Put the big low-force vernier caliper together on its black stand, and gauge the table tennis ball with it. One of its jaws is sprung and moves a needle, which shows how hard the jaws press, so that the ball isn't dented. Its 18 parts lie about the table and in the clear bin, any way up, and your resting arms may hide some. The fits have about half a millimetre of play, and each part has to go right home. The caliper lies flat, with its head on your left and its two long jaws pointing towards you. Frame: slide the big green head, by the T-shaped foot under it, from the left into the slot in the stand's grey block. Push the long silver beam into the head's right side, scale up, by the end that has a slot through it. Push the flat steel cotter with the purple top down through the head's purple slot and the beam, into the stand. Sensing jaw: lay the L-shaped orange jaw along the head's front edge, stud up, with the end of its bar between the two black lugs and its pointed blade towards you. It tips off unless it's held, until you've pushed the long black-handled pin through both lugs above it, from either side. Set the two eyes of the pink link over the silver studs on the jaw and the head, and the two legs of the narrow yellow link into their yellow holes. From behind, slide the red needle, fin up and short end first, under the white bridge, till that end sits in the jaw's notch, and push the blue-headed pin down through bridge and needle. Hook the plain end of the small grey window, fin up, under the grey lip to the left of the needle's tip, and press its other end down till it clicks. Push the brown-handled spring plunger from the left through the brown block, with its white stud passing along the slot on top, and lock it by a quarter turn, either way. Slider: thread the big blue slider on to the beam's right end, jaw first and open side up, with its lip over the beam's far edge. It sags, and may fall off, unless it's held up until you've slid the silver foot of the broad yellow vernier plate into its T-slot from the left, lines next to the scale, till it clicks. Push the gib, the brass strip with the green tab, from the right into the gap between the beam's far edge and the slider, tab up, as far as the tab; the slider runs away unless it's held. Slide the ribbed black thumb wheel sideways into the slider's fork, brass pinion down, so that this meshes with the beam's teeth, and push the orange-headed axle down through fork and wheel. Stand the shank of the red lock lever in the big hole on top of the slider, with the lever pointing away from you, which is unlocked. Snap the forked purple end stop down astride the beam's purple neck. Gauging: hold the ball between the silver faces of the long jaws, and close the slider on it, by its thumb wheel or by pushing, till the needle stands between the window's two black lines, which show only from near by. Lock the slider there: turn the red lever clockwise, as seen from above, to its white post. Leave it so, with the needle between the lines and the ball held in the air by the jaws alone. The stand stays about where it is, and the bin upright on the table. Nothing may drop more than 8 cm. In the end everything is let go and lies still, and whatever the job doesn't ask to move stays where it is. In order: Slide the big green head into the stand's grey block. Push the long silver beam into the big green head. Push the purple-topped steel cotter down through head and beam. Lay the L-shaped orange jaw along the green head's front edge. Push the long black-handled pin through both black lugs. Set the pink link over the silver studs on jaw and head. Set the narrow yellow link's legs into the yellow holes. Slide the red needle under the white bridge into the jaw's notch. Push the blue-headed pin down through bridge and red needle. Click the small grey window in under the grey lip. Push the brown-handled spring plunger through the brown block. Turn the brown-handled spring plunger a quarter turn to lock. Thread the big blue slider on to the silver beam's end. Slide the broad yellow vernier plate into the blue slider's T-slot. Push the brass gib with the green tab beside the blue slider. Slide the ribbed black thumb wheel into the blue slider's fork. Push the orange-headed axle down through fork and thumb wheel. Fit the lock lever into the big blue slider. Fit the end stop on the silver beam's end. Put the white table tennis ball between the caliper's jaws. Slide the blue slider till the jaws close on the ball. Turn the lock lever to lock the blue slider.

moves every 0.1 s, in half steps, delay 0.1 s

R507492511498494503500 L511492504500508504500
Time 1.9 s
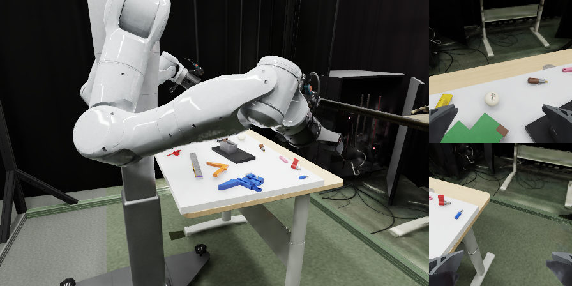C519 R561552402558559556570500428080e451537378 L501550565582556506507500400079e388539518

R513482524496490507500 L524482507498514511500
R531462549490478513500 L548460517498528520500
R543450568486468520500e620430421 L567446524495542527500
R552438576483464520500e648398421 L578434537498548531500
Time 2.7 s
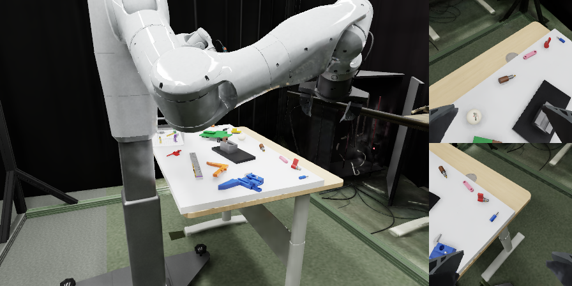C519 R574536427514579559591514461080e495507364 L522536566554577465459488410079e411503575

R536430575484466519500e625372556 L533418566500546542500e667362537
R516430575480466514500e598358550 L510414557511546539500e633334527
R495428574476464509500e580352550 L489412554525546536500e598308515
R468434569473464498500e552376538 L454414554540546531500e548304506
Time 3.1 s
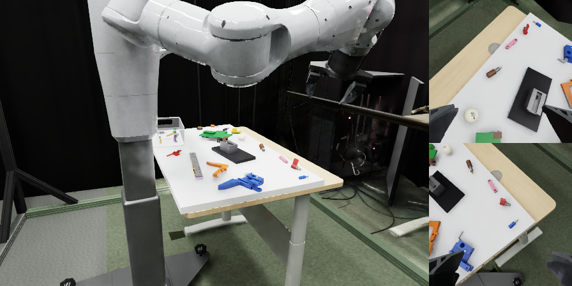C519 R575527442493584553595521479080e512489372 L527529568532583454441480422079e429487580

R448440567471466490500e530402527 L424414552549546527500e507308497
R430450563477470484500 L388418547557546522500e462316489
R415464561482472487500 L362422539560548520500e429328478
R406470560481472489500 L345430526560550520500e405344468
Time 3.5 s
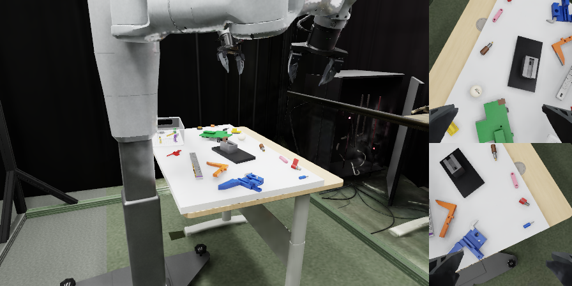C519 R564519453490592537599513495080e517474376 L519520570515593468426489434079e431466579

R406470560482472487500 L337436514559550519500e393360457
R406470560482470487500 L356446507549544515500e400390454
R409470558480472486500 L379456500539538512500e411416454
R416466550480474483500 L426472500525522508500
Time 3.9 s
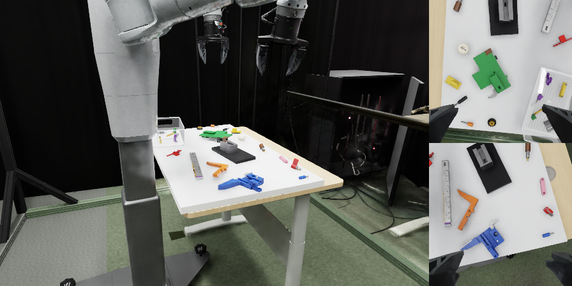C519 R543514467489596524599508514080e518460382 L495509572500600497410499457079e417445574

R420466548480474483500 L462486501514512504500
R427474545482478487500 L484494500506506501500
R437478539484480488500e471418567 L494498499e496470479
R460484525489486491500 Le501462475
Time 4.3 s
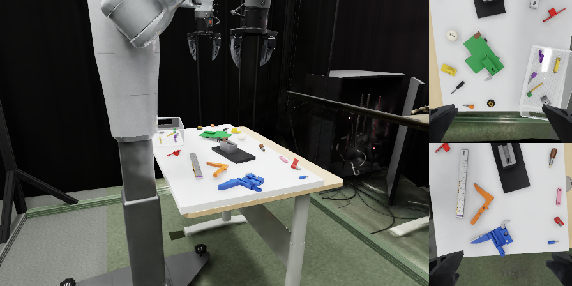C519 R527508477495599511595502530080e514438394 L488507572498600506406500465079e410440570

R476490516494492494500 L497498505
R489496507
R495498504e489484507
Re490486505
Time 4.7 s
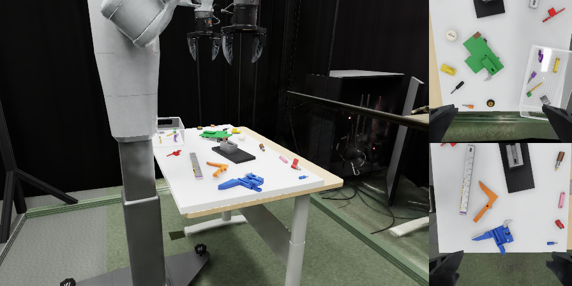C519 R522506480497600507594500535080e512432400 L488507572498600507406500465079e410436567

hold
hold
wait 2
L502516501501496503500
L505532503502492504500
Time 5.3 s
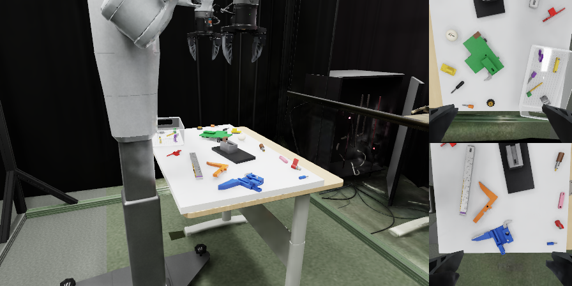C519 R522506480497600507594500535080e511430400 L488507572498600507407500464079e413435567

L510570506505482508467
L515598507507476511467e570484496
L516620505509474517480e594494498
L513630513513470517500
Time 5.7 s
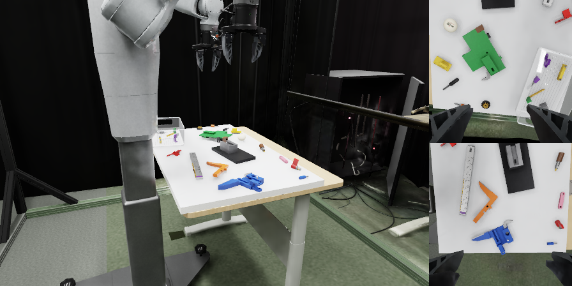C519 R522506480497600507594500535080e510430400 L492522573492599511413498451048e421435568

L516636508514470515500
L519634507514472515500
L519634507512472514500
L519634507515470514500
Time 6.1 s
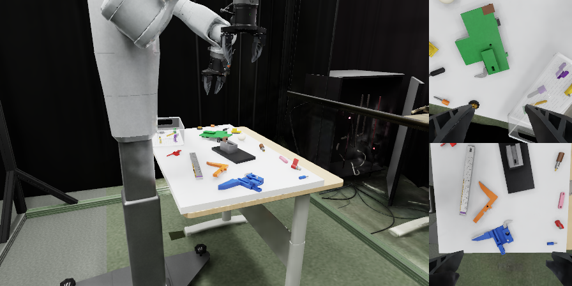C519 R522506480497600507594500535080e510430400 L496548576480596518426497432047e443443569

L519630507516472512500
L520626505514474511500
L514606504511478509500
L507584511514484508500
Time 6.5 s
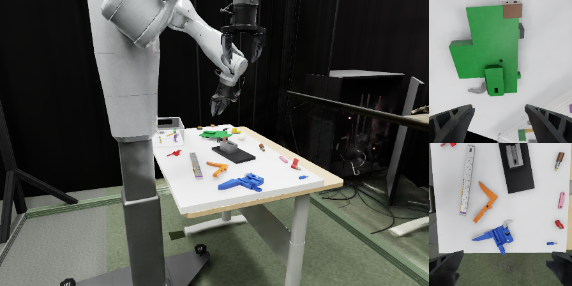C519 R522506480497600507594500535080e510430400 L501576578468592523443501418047e463461566

L497556512509490505500
L492536509505496503500
L495518504e513504489
L498506499e512496488
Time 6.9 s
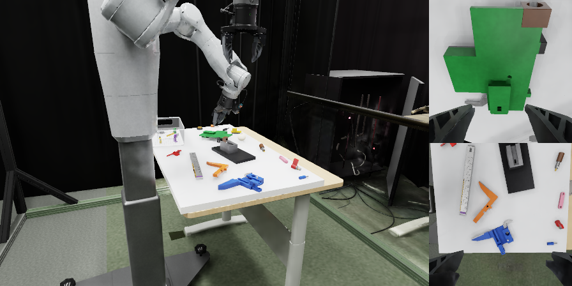C519 R522506480497600507594500535080e510430400 L501584579465590525447503415047e470467562

L500498504
L500498504
hold
hold
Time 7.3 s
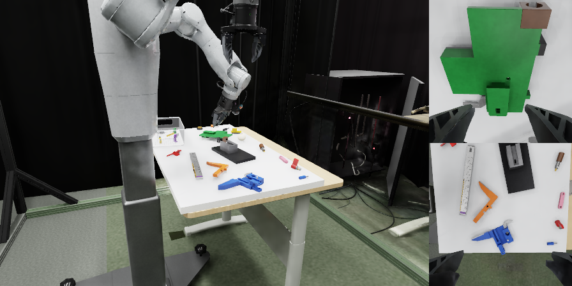C519 R522506480497600507594500535080e510430400 L501584579464590526447503415047e471468561

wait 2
L495514504
L490528508
L483540513
L481544512e513518489
L483534509e518508483
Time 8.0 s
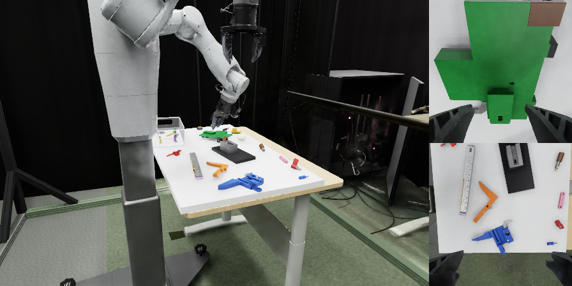C519 R522506480497600507594500535080e510430400 L499591581465590524448503415047e472471561

L487520511
L493510508500502500489
L497506501500502500489
L497502501500500500460e514494485
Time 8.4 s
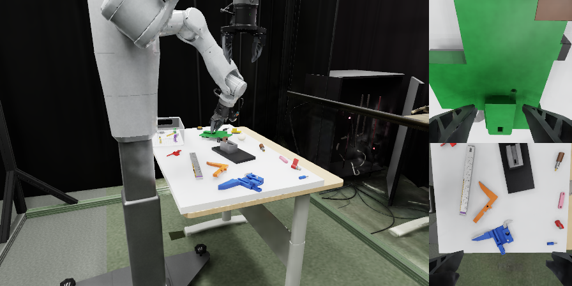C519 R522506480497600507594500535080e510430400 L498594583465590526447503415039e474471560

L497502498499500502463e514494485
L498498503502502501474
L499500502502500501473
L498500499500500500473
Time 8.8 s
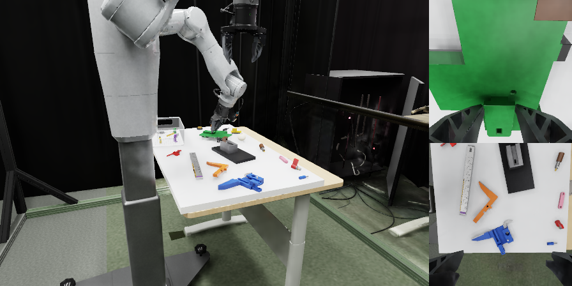C519 R522506480497600507594500535080e510430400 L497594583465590526446503416028e475471558

hold
hold
hold
hold
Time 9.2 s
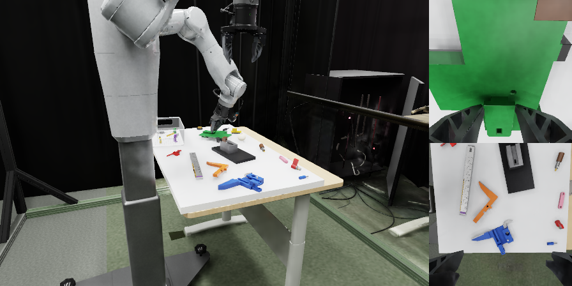C519 R522506480497600507594500535080e511431400 L497594583465590526446503416028e475470558

R497514498504496505500 L501484498
R494528499510494511500 L501468498
R486562496523490523470 L501436487494500494490
R478586494534486532470e526574434 L498412476490500489490e466404505
R472610488541484541482e526600422 L502400469488500486490e457394502
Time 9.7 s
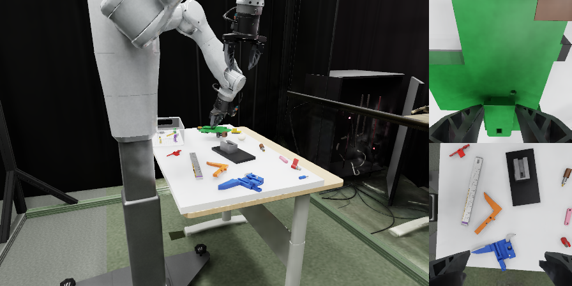C519 R521514481486597519591504542060e514439393 L497585580467592522447502415028e471462560

R473622484546484544500 L500400469488502486490
R469630481548486545500 L499418460484502484490
R469630481549486543500 L499430455484504481490
R471630482550488542500e510626480 L498446438476504474490
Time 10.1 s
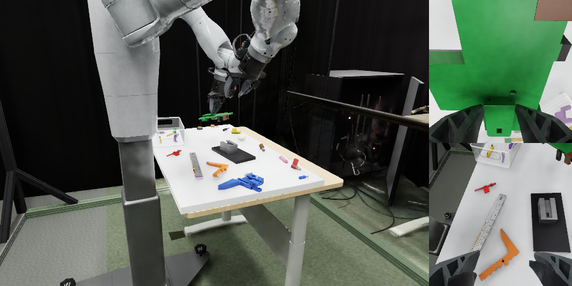C519 R515537480456576548580510558050e518461381 L497567572478597513446499416028e459445562

R473632479550490542500e512632503 L499454425470504468490e407460523
R474626482549492539500 L495474408466504463490e398484534
R474624485544494536500 L496488402464504459490
R477604488536494529500 L492496381455506454490
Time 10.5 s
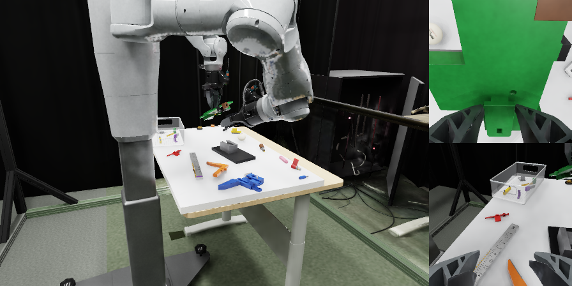C519 R510560477435538566572504569050e520484382 L498560556504600491442495419028e439440568

R478588489529496522500e486616547 L493496372452506448490
R487560495520500514500e479590527 L488498365451506445490e369598543
R490540497512502512500 L488498365451504445490e391608530
R497518498506500506500 L490496361450504447490
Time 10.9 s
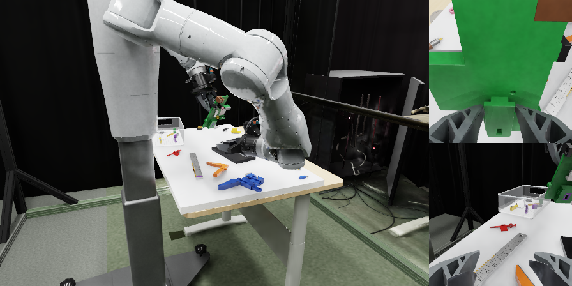C519 R507574476429515569570500572050e519504391 L498559530540582459435494424028e415455577

R498510499 L487498366452504448490
L486510380458502454490
L485524393461500460490
Re490510489 L493538419467498466490
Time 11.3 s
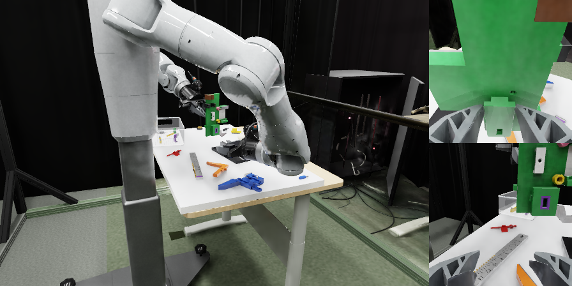C519 R507576476429513569570500572050e518507392 L497559503563544436430498429028e398484575

Re490510489 L495552434474496473490e436652401
L498558450480498479490e466618409
L497560458483498482490
L499548474490498489490
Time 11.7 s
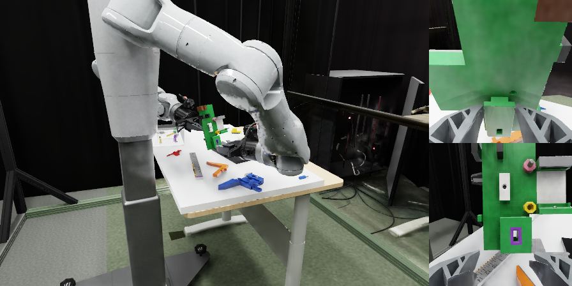C519 R507575476429512569570500572050e517508392 L496568490570519431430500429028e385514558

L500532481493500496490
L501514491
L499506497
hold
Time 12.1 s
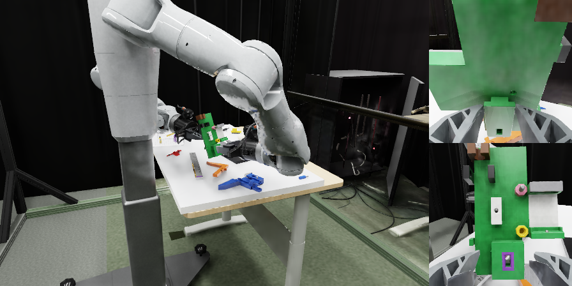C519 R507576476429513569570500572050e517508392 L496574487571513431430500428028e386521552

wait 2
R494502510
R488506521
R475506529
R470506531500498500500
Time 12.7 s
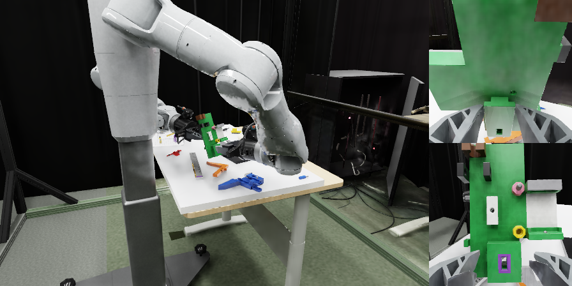C519 R505576478429513570570500571050e517509392 L496574487571513431430500429028e386521552

R475504522
R482502515e489516496
R490502505500500500494e489514491
R497496505502502501494
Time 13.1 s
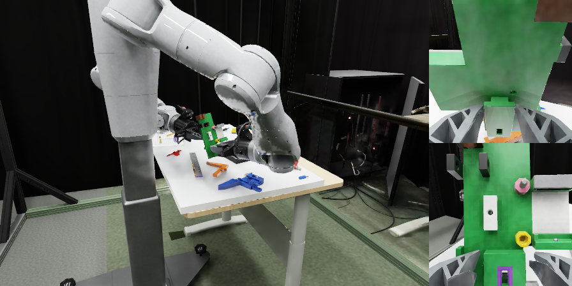C519 R501578482428514568569500572049e516510393 L496574487571513430430500429028e386521552

hold
hold
hold
hold
R500498500500500500460
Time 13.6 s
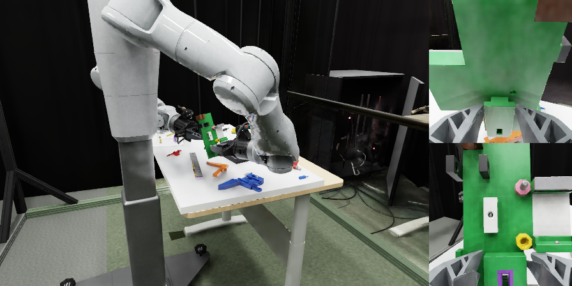C519 R501577482429513569570500572045e516511393 L496574487571513430430500429028e386521552

R500500500500500500460
R502500501501500498465
R502500501501500498465
R502500501500500500465
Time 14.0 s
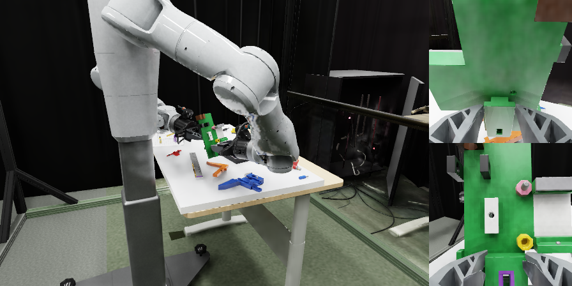C519 R501577482429513569569500572036e516511393 L496574487571513431430500429028e386521552

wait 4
L500500500500500500514
hold
L500500500500500500512
hold
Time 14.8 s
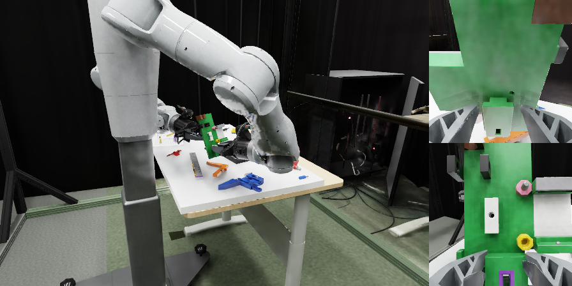C519 R501578482429514569570500572036e516511393 L496574487571513430430500429039e386521552

hold
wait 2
L488498512
L477496523
R500486500 L463508538505492510500
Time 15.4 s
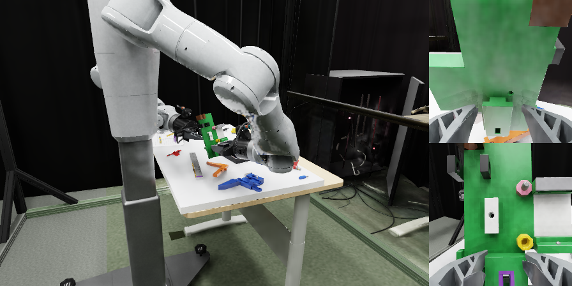C519 R501578482429513569569500572036e516511393 L494573488571512430430500429040e385519553

R499472502 L455518548509482520500
R502478527489500491490e503482483 L444534550513464533500
R504486551476502481490e511474493 L439550552516450543500e439430489
R504488594465506469490 L433552541515442537500e427458451
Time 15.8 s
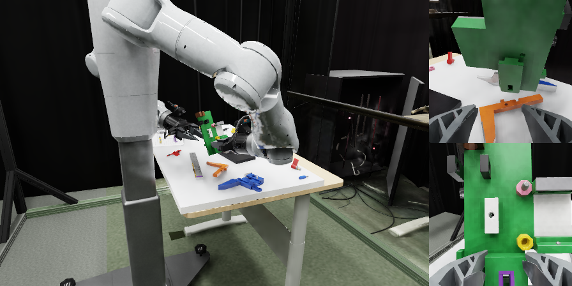C519 R501575488431524568571503571036e518507393 L484580501581535452451495413040e376507555

R505500615454506461490 L440548546513434529500
R499498630451504457490 L448542536508442519500
R501502634450504456490 L457534528507452509500
R500502635450506456490e516486652 L470528519504468505500
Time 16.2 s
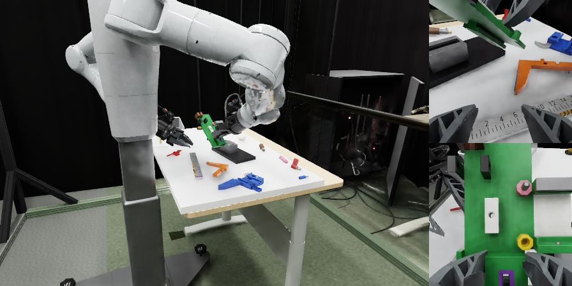C519 R503577509446562557577508564036e523500405 L476588509587548489488498401040e366504544

R502504637451508454490e493492675 L478520510502480504500
R497500629461510460490 L490510505502490501500e488504469
R498504616465510461490 L494506499e492500481
R505516580474508470490 L496504502
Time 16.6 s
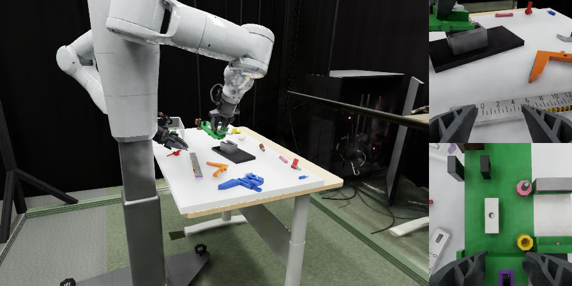C519 R504579537478593529584503554036e521497440 L472591511587550501501499400040e362505536

R505524554482504480490 L496502502
R512532519490504489490 L497502501
R507528504
R506520494
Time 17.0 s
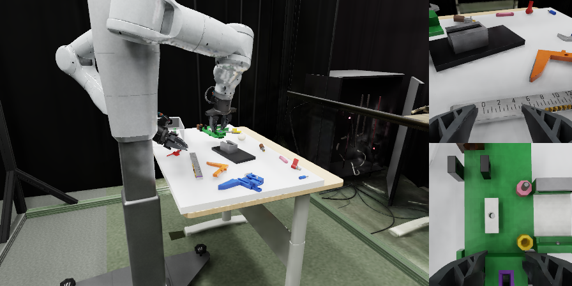C519 R505584544486596522585500552036e514495456 L472591511587550501501500400040e362505535

R502510497
R501504498
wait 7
R504504498
R507506497497502501490
R504504498
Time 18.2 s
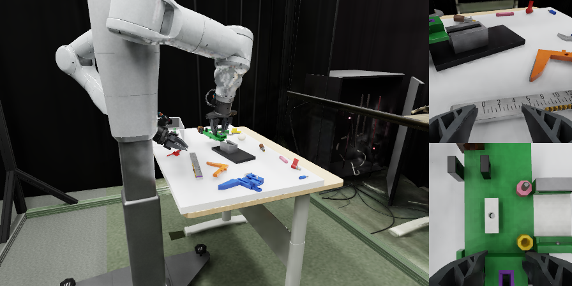C519 R505586543486597522585500552036e513496456 L472591511587550501501500400040e362505535

R501502498
R500502496
R502502492
R502502492
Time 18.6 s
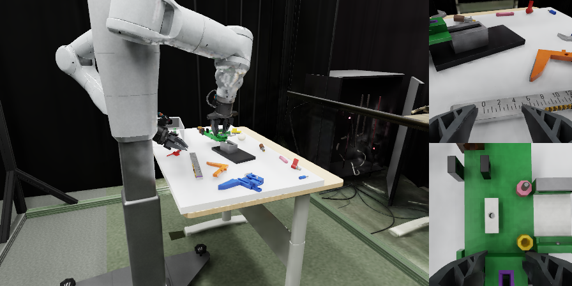C519 R506586542487597521586501551036e513496456 L472591511587550501501500400040e362505535

R503502495
R503502495e504488500
R504500493e504486500
R506498490
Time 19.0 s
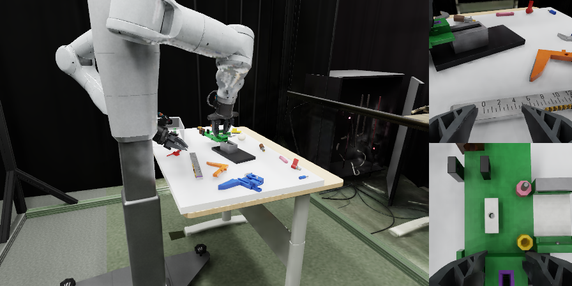C519 R507587541486597521586501551036e514496455 L472591511587550501501500400040e362505535

R507498492
R506498494
R504498493
R505498491
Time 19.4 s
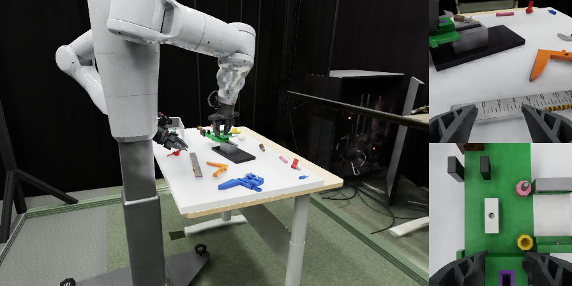C519 R508587540486597521586501551036e515495454 L472591511587550501501500400040e362505535

R505498491
R505498491
R505498491
R505498491
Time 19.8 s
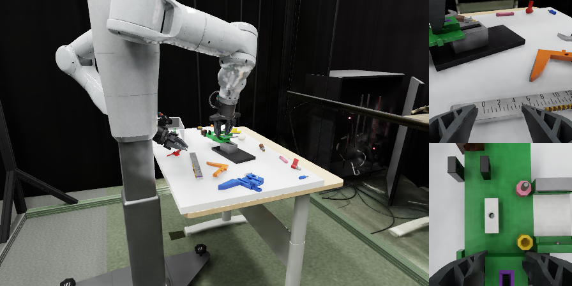C519 R509587538486597521586501551036e517494452 L472591511587550501501500400040e362505535

R504498493e504484500
R504498493e504484500
R506498490
R505498491
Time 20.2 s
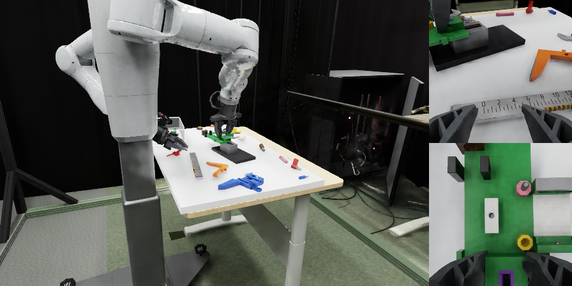C519 R510587536486597521586501551036e518493451 L472591511587550501501500400040e362505535

R505498491
R504498493
R504500493
R505500491
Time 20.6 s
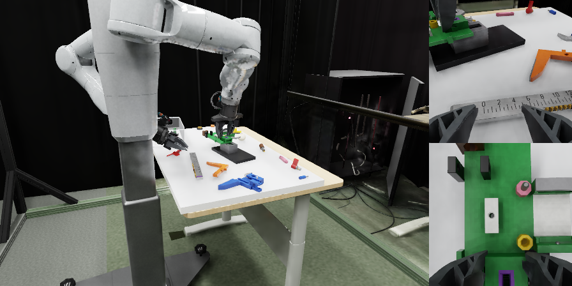C519 R511587535486597521586501551036e519492450 L472591511587550501501500400040e362505535

R506498490
R506498490e504486500
R505500491e504484500
R506500490
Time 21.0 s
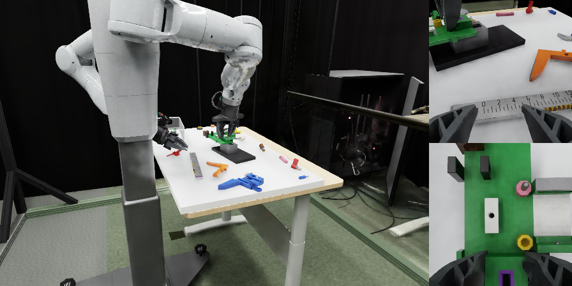C519 R512587533486597521586501551036e520491448 L472591511587550501501500400040e362505535

R505498491
R506498490
R505500491
R505500491
